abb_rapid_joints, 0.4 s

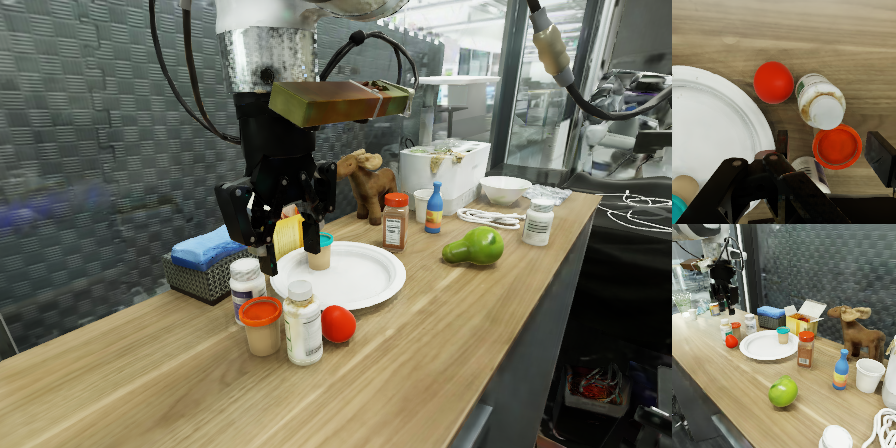R joints 14 15 7 -106 -2 119 20, 569 218 125, -4 0 -100, -3 100 0, 56. Camera 299 432 298, 64 -68 -37, -73 -68 -3
MoveAbsJ [14.0,14.9,7.5,-106.2,-2.2,118.6,20.1], vmax, fine, tool0;
g_MoveTo 56.0;

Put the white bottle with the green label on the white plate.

MoveAbsJ [14.5,11.8,7.7,-111.4,-2.4,122.5,22.2], vmax, fine, tool0;
g_MoveTo 55.8;
